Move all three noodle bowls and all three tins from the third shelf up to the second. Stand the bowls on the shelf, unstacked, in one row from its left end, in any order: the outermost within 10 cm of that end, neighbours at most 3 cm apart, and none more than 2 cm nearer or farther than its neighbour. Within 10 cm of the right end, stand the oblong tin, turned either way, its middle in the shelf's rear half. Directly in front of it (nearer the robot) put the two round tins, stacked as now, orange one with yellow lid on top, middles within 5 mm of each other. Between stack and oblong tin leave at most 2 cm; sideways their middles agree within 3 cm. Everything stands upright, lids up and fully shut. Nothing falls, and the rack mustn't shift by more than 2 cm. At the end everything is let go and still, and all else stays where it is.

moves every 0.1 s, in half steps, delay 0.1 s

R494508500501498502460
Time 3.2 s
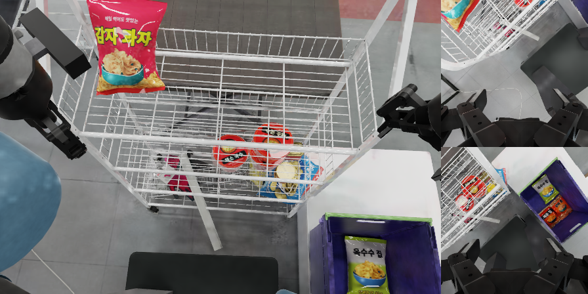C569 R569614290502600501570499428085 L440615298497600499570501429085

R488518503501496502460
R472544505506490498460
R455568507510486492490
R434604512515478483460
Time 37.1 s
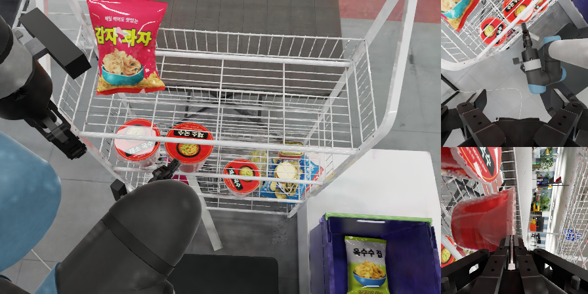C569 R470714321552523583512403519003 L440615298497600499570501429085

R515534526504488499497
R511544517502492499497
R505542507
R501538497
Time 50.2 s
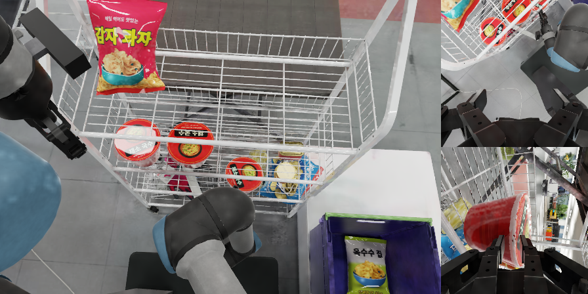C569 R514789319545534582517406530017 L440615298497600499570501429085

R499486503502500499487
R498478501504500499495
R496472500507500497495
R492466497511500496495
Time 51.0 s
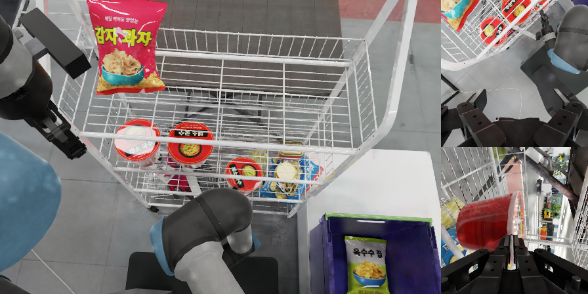C569 R513784318546529584514404526004 L440615298497600499570501429085

R494492496
R495496498
R497496499
hold
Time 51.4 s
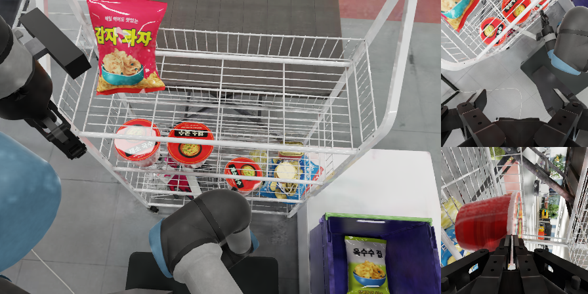C569 R513783317546528584513404525003 L440615298497600499570501429085

hold
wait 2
R495496498500504500497
R491494495500508500497
R481486486500518500497
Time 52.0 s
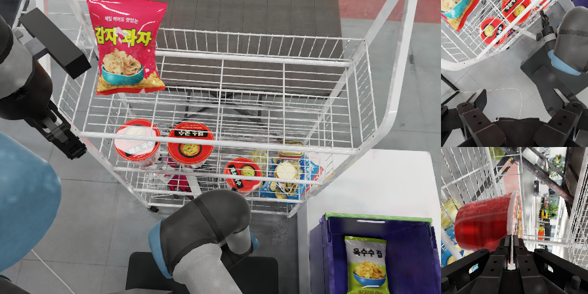C569 R513783317546528584513404524003 L440615298497600499570501429085

R471478477500528500497
R465470467500536500497
R459462458502540499497
R459458456501540497497
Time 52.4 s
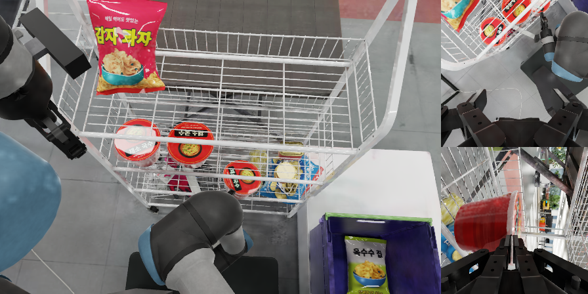C569 R510781314554529579516404524003 L440615298497600499570501429085

R462456453503538497497
R464456454505536496497
R469456454505532496497
R471454454505530496497
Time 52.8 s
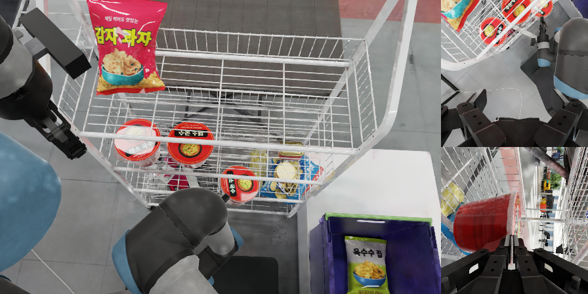C569 R505777309566528569519404521003 L440615298497600499570501429085

R472452453505530496497
R471446449506530493497
R471438445506530493497
R469426439506530493497
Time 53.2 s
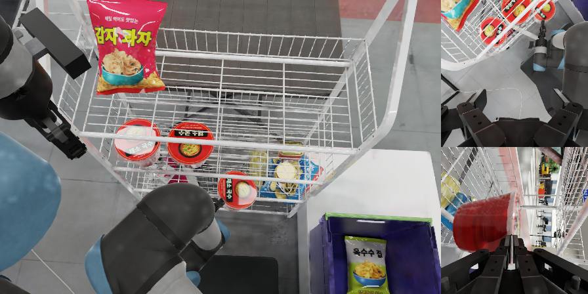C569 R501772304575526561520403517003 L440615298497600499570501429085

R466412436506532493497
R457390425504530494497
R445372417504528494497
R437356420504522494497
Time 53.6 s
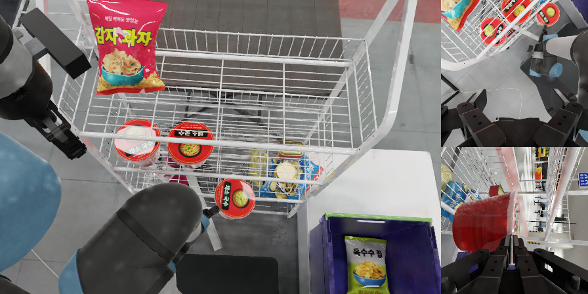C569 R497763296583523551519403513003 L440615298497600499570501429085

R431344424503516497497
R438326447503510497497
R446312468
R467314492502500499497
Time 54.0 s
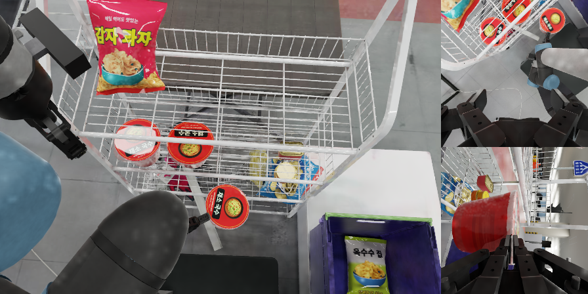C569 R489745288587521545518402510003 L440615298497600499570501429085

R485320510500496500497
R511344537500492500497
R530366557498488501497
R549396579499486503497
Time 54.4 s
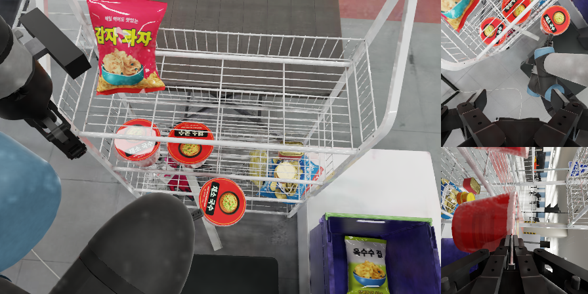C569 R486724288586521547518402510003 L440615298497600499570501429085

R562422594499484503497
R566448599499484503497
R565466597499482503497
R559478588497480503497
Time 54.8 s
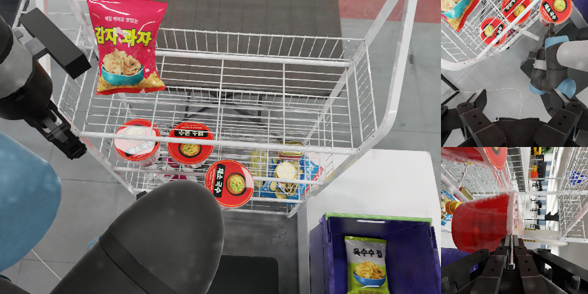C569 R493715298582522552519403512003 L440615298497600499570501429085

R554486582497480503497
R548490571497480503497
R545494564499480503497
R542498556499480503497
